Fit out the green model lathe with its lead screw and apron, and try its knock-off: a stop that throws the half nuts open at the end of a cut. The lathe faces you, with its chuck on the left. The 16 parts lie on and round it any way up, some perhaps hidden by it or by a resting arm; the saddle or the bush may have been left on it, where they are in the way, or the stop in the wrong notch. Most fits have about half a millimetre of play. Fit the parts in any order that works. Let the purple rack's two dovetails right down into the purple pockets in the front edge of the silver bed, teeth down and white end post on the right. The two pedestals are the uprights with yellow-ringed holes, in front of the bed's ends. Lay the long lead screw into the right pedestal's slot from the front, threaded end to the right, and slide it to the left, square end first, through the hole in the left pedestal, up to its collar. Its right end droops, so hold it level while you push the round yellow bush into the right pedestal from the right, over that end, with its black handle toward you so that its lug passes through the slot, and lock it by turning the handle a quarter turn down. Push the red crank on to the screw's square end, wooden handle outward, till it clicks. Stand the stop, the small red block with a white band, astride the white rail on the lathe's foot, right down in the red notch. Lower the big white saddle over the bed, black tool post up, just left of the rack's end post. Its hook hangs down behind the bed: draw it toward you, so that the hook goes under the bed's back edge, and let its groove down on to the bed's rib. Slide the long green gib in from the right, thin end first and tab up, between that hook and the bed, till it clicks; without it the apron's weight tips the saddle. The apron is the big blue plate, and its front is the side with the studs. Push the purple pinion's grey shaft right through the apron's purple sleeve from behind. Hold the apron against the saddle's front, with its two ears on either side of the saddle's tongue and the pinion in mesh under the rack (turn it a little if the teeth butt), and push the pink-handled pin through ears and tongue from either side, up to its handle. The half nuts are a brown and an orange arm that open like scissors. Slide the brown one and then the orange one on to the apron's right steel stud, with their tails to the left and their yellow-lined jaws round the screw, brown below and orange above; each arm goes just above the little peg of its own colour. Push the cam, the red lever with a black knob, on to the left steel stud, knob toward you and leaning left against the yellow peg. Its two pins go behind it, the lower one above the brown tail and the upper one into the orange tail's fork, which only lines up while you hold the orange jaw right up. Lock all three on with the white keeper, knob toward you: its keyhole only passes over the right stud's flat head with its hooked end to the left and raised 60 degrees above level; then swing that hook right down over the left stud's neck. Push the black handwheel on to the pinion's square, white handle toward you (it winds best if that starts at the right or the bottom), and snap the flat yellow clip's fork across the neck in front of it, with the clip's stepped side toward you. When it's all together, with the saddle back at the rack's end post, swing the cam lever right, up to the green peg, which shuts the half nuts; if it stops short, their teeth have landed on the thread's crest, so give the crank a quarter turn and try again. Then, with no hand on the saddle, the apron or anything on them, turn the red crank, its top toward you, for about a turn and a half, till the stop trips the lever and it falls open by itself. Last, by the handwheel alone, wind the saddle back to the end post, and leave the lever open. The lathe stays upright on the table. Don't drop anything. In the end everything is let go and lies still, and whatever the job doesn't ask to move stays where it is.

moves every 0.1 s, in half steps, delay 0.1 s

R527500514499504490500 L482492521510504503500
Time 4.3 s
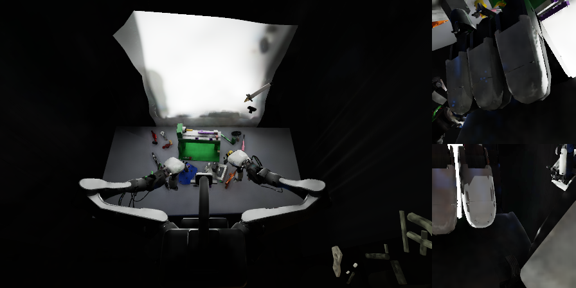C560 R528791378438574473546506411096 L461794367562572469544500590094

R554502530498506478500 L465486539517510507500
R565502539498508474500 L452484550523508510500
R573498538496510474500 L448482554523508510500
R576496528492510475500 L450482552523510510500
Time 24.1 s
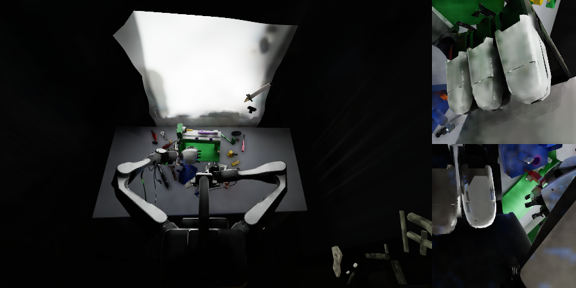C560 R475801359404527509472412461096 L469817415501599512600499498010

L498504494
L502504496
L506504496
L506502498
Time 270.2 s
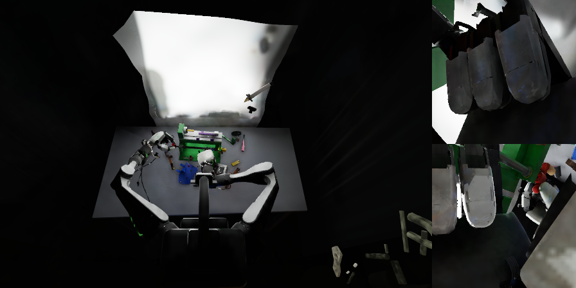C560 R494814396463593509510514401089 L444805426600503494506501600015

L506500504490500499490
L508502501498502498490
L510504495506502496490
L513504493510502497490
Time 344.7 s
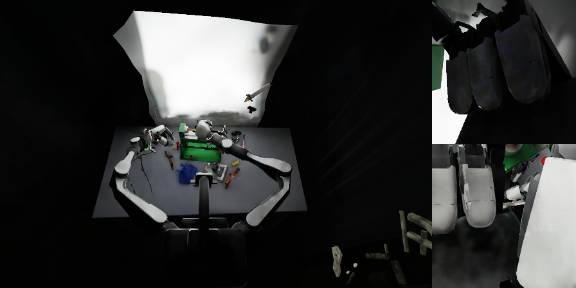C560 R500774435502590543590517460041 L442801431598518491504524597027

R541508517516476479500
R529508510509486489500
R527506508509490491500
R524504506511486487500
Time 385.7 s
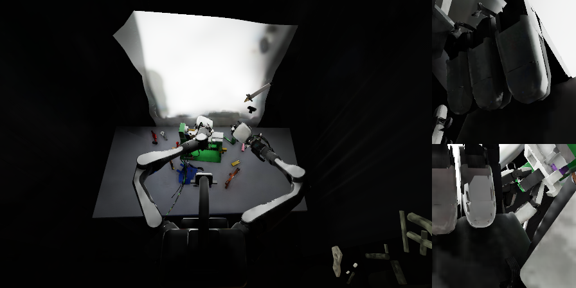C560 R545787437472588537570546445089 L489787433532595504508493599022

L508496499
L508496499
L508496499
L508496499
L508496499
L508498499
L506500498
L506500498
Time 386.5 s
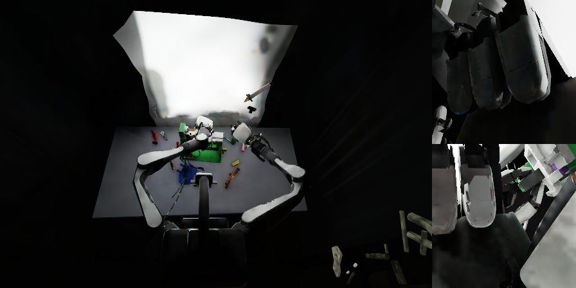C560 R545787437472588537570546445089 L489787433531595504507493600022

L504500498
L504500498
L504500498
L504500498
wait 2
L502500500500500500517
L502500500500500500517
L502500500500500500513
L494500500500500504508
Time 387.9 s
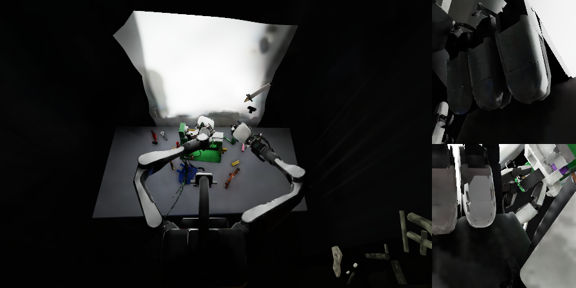C560 R545787437472588537570546445089 L491787433533594504508493599029

L496500502
hold
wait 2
R496506502495510512500 L512494499
R494512502490520523500 L526488496
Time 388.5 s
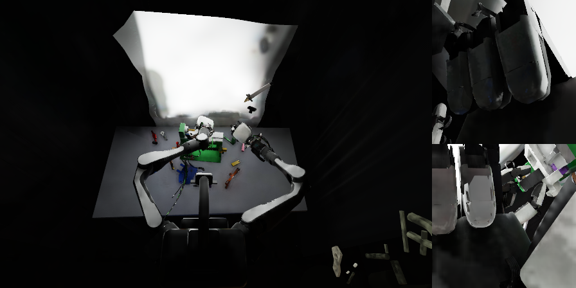C560 R546787438470588538566547442089 L491787433533594504507494600030

R490518497488522527494 L553478494
R486520495488520527494 L571470494
R486514495493510515500 L553478494
R488512497493510517489 L526490496
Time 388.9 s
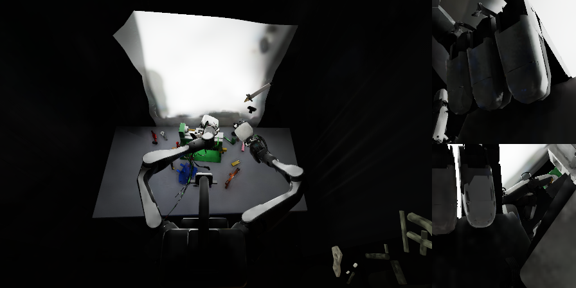C560 R546789438461585536548552430088 L501782432533594504508493599030

R492512501490518523489 L504500500
R492516501490522527483 L496502502
R488518499488522527488
R486518499488522527484
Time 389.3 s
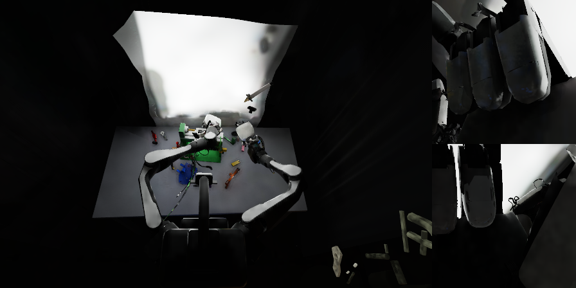C560 R546792439452579538527554420070 L501782432533594504508493599030

R486514501490522529488
R488514501490520529484
R488514501490520527488
R490514501488522527484
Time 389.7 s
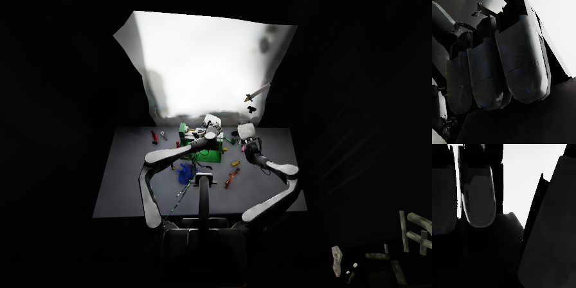C560 R546795440443572540502550413052 L501782432533594504508493599030

R490514501488522527488
R490512503490522527484
R492512503490524529488
R490514503490524529489
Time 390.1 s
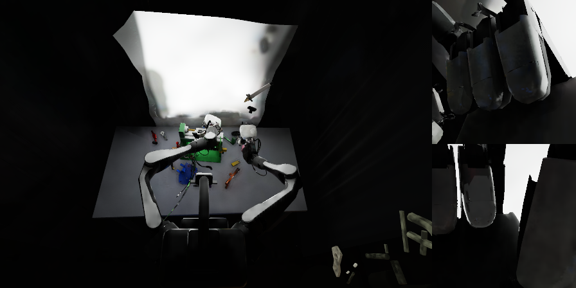C560 R545798440437563545477540411033 L501782432533594504508493599030

R490512503490522527494
R490512505490522527500
R490512505490522529500
R492512505490522529500
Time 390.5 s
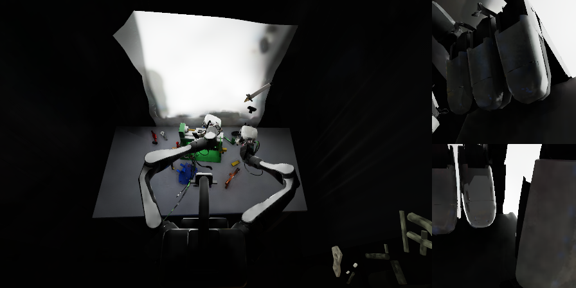C560 R544801440433554551456526414028 L501782432533594504508493599030

R494512506490524527500
R494512506490524527500
R492510505490522527500
R494506504495512516500
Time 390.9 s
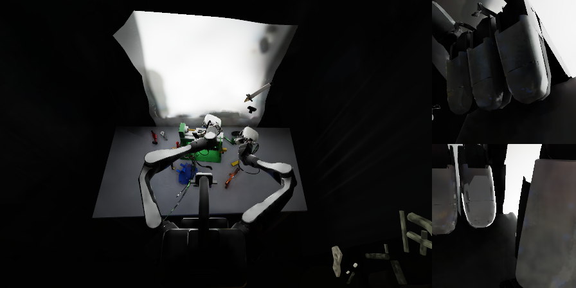C560 R543804441433546558438508422028 L501782432533594504508493599030

R496506506495514516500
R496510506492520523500
R496506504495514518500
R496500504500504506500
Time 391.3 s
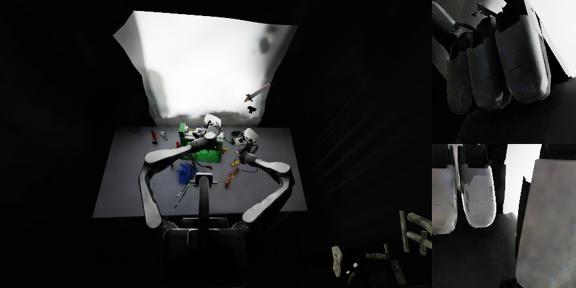C560 R543806441434540563430497429028 L501782432533594504508493599030

R498496502
hold
hold
hold
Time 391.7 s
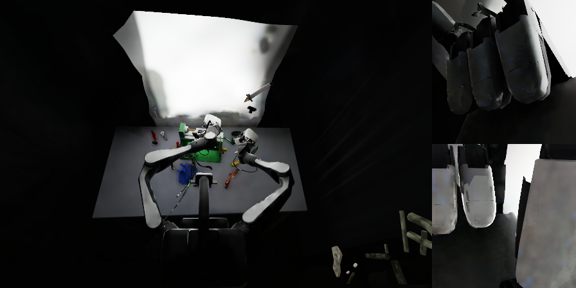C560 R543806441434540564430497429028 L501782432533594504508493599030

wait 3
R492516505
R487530511500498498500
R483536511
R490526503
R492520503
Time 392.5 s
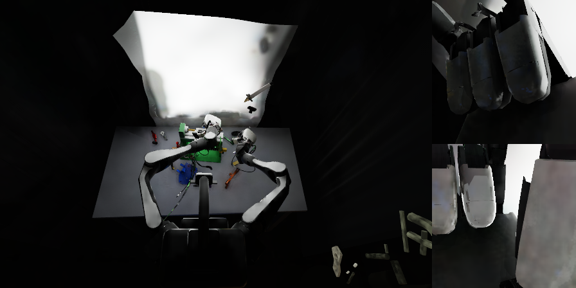C560 R540810443434539564430497429028 L501782432533594504508493599030

R492518505
R496520506
R494518506
R492518503
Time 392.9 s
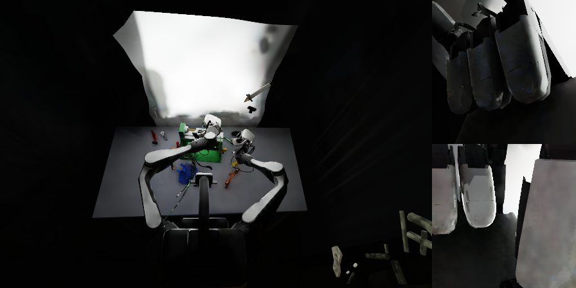C560 R540813444434539564430498429027 L501782432533594504508493599030

R494516504
R494518504
R496514504
R498508500
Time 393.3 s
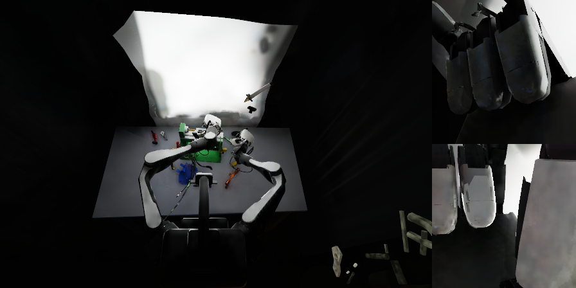C560 R538815445434539564430498429027 L501782432533594504508493599030

hold
hold
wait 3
R500502500498500500475
R500500500498500500475
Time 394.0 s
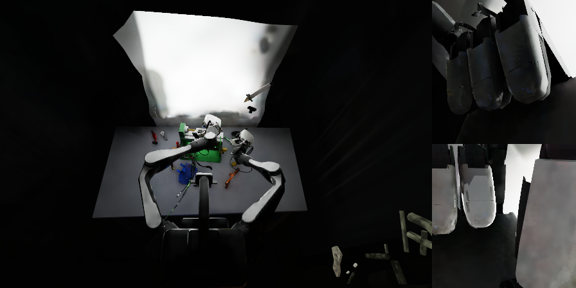C560 R538815445434539564430497429016 L501782432533594504508493599030

R500498502500500500486
R500500500500500500492
R502500500500500500492
R502500500500500500492
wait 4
R500478500 L487460511496510504512
R500454500 L474418520491518507512
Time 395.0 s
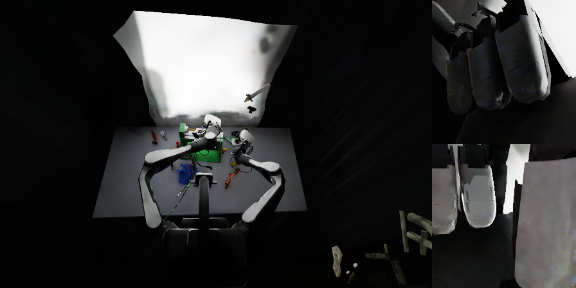C560 R538815445434541563430497428013 L500782431530595499511498599032

R498440502502494502492 L467394540492522505533
R498436506504486502492 L458396549492524505530
R501450508504476502492 L460440547488524505540
R501460510504470504492 L462476545486524505536
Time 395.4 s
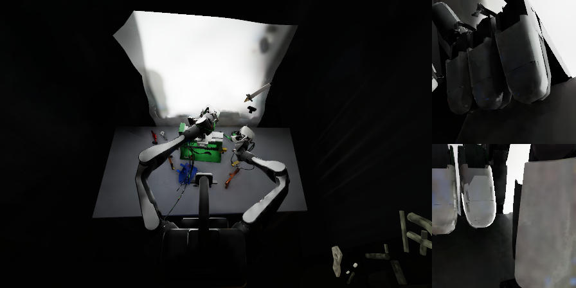C560 R537805446428539557437498422013 L494764438521597486532507595060

R503470508504470504492 L463520541486522505531
R503474508504472502492 L465546539486518505520
R507480509502480500492 L474548530490512505513
R507482509502482502492 L478552522492508503508
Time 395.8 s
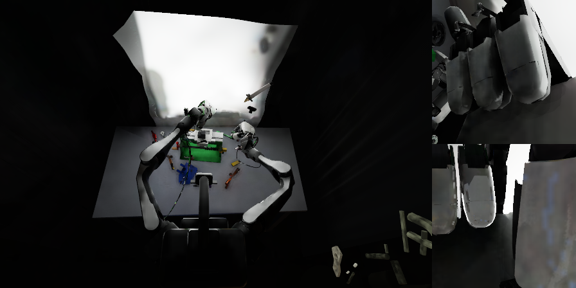C560 R536800447417537542455498411013 L487771444512596473545519587086

R505484508502484502492 L484550519494510504506
R506486506500486500492 L489546517494508502505
R506488506502488500492 L489540513496504502500
R504488506502492500492 L491530511498502502500
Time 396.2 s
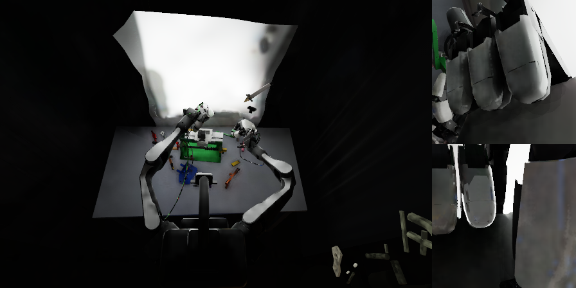C560 R536797448412535532465498406013 L484779447508595469551523583088

R503486508502486500492 L498516506
R499480510502478502492 L502504502
R503484510502480500492 L504498502
R509492509502492500492 L502498502
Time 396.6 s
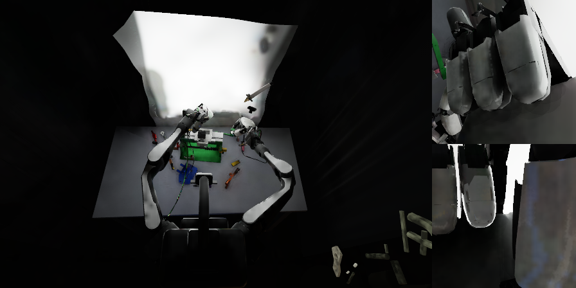C560 R535795448408533520479498402013 L483782448507594468551524583088

R507492509502492500492
R498488506502486502492
R499486510502484500492
R503486510504484498492
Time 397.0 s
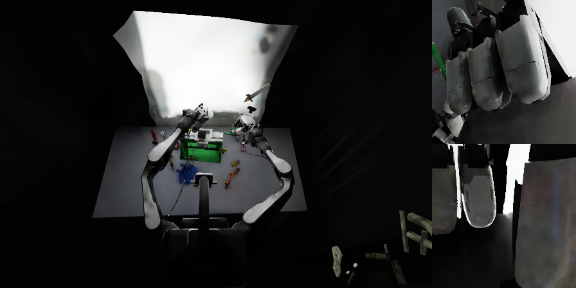C560 R534793449406532511488498401013 L483782448507595468551524583088

R507490511504492498492
R505494508
R500496504
R496496502
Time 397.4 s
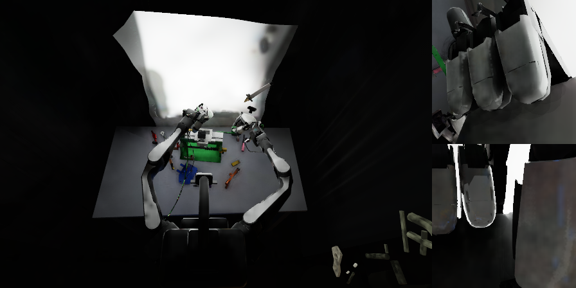C560 R536792450406533509491500400013 L483782448507595468551524583088

R496496502
R496496502
R498496502
hold
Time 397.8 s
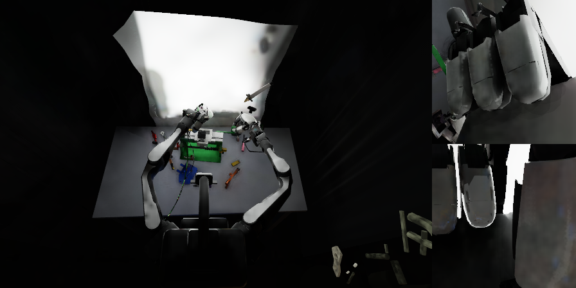C560 R535792450406532508491500400013 L483782448507595468551524583088

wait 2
L481480507513504507500
L463460511529506512500
L459448511537510513496
L461444509537514511500
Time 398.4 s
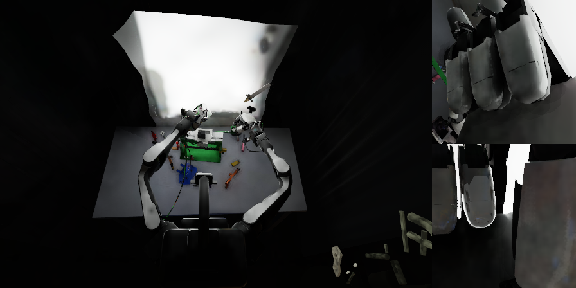C560 R535791450406532508491500400013 L478776450499599484552514584088

L470446504535516509490
L474448502536516507491
L478450496536518507485
L483450493534520507489
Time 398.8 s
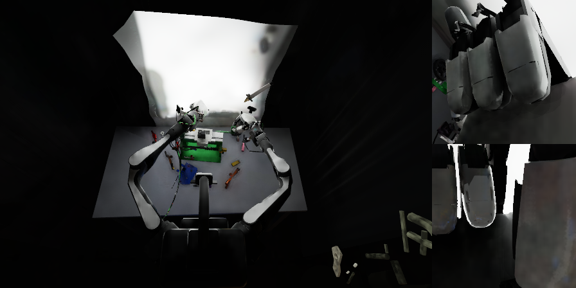C560 R535791450406532508491500400013 L473765452493599510560496580079

L487452491532520506484
L491452489532520506489
L495452486531524508485
L497454482531524510489
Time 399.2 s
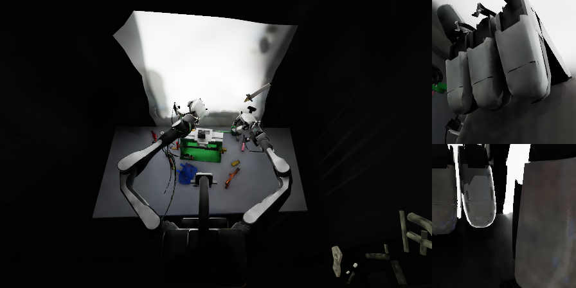C560 R535791450406532508491500400013 L472754451491594534572483568062

L500460478529524510484
L502464476527526512488
L504470472525526514484
L506474472525526514489
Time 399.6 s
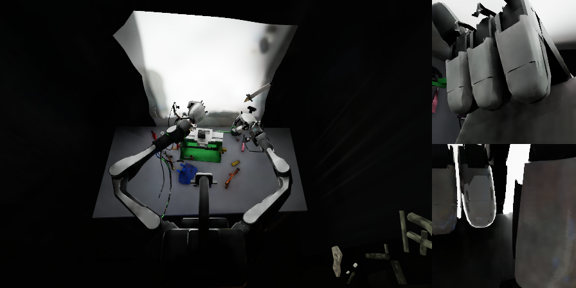C560 R535791450406532508491500400013 L473746447490584554584478550043

L508480471523526516485
L508484471523526518489
L508490471521528520485
L508496471518528522489
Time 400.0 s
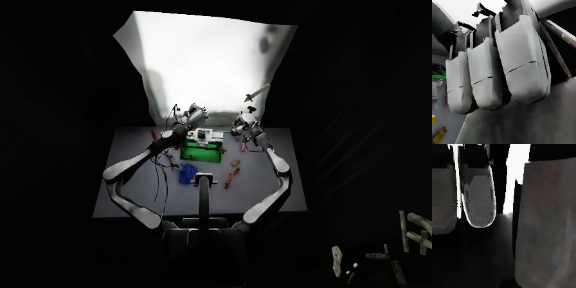C560 R535791450406532508491500400013 L475742442492572569594482530026

L506502472518526525485
L508508473516526525490
L506516474514526525490
L502522476514524525494
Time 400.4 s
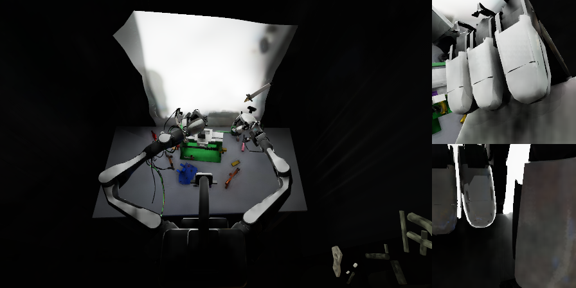C560 R535791450406532508491500400013 L477743436494561579599497510010

L500530478512524527492
L500536478510524527500
L498540480508526529500
L495546482508524529500
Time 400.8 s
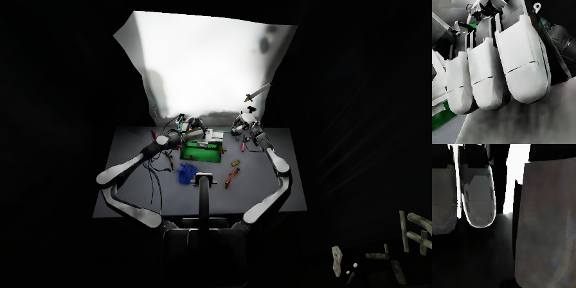C560 R535791450406532508491500400013 L479749431498553585598516492000

L493552481506524529500
L496558480504524530500
L491562481502526530500
L487564485502524530500
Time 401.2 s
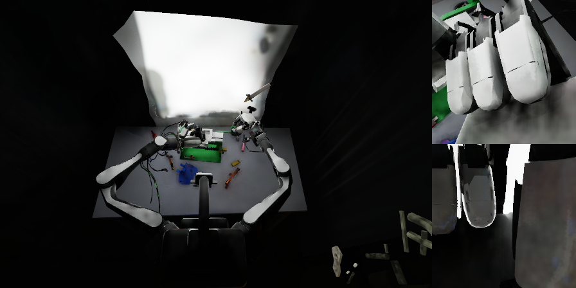C560 R535791450406532508491500400013 L478760427503549587590537476000

L481570484500524530500
L481572484499524532500
L487548491498514520500
L487546493497512518500
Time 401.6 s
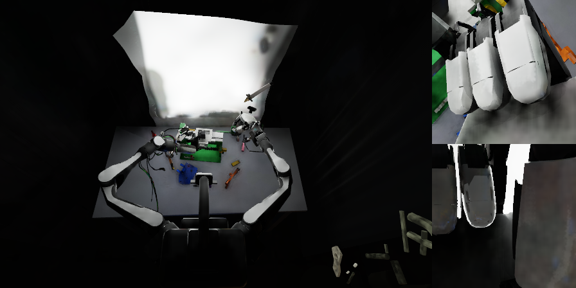C560 R535791450406532508491500400012 L475772424505550586576554464000

L483556489496518522500
L485548491497514518500
L481552490494514520500
L479560488496516524500
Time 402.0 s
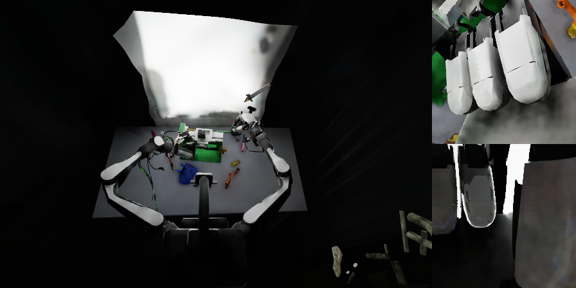C560 R535791450406532508491500400012 L472781422508552585565562455000

L481552490496514520500
L495542508495510514500
L508532523495508510500
L512520523500504506500
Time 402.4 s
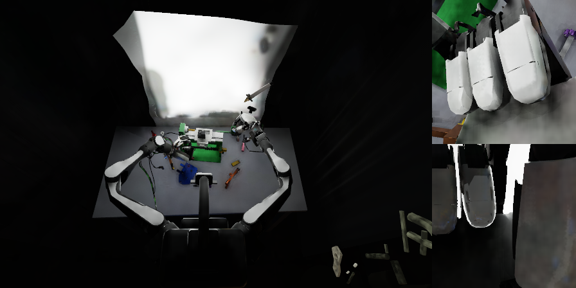C560 R535791450406532508491500400012 L470790423509556582553568449000

L519510520
L521504518
L521502520
L517500517
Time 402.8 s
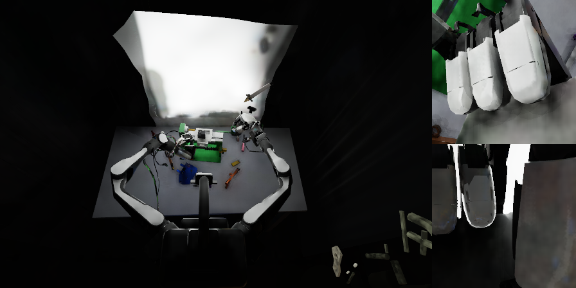C560 R535791450406532508491500400012 L473792426509556583552568448000

L511502511
L512500505
L514500501
L520498500
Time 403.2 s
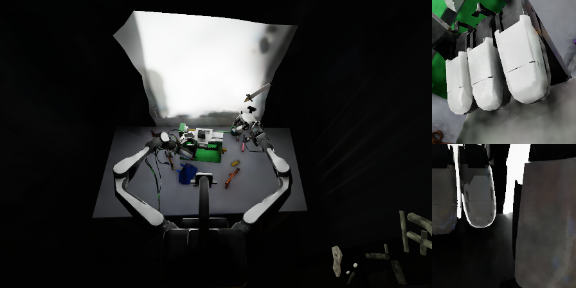C560 R535791450406532508491500400012 L474792427508557582552568448000

L524498500
L522496502
L520496502
L520496502
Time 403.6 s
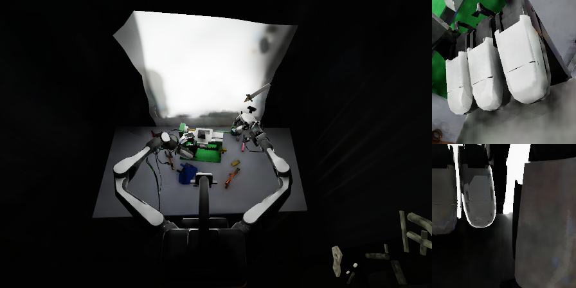C560 R535791450406532508491500400012 L474793427507557582551568448000

L520496502
L520496502
L520496502
L518496501
L518494501
L518496501
L518496501
L518496501
L518496501
L518496501
R493502483504504498492 L518496501
R488506469506506496492 L518496501
R477498458 L518496501
R477494460500496504492 L518496501
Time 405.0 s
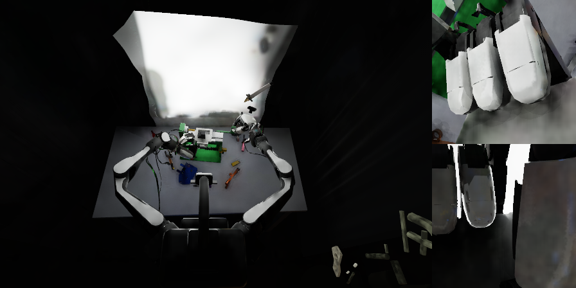C560 R534792447407534513488504401012 L474793427507557582551569448000

R478488478500496504492 L518496501
R482486495500498504492 L518496501
R488490503 L518496501
R494496504 L518496501
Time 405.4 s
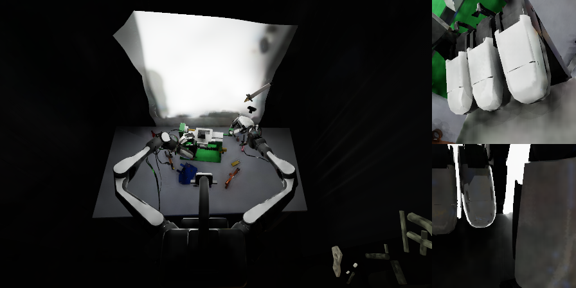C560 R531790445406533511490503401012 L474793427507557582551569448000

R494496504 L518496501
R490494499 L518496501
R492496497 L518496501
R494498496 L518496501
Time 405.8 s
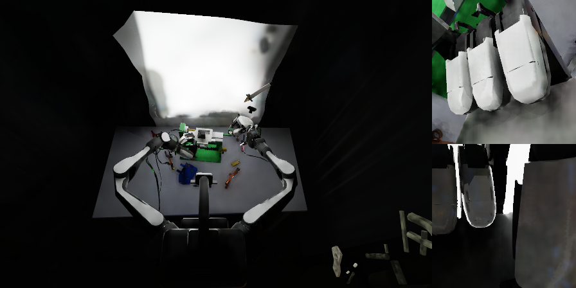C560 R530790445406533511489503401012 L474793427507557582551569448000

R492498493 L518496501
R492498493 L518496501
R492500497 L518496501
R492500501 L518496501
